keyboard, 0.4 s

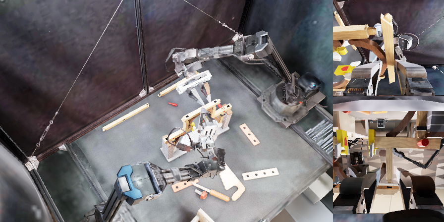R 157 1015 657, 49 16 -85, 86 1 50, 24. L 134 968 578, -18 2 98, 5 -100 3, 21. Camera 1215, 0 86 52, 100 0 0

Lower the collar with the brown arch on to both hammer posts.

L> f7 x21
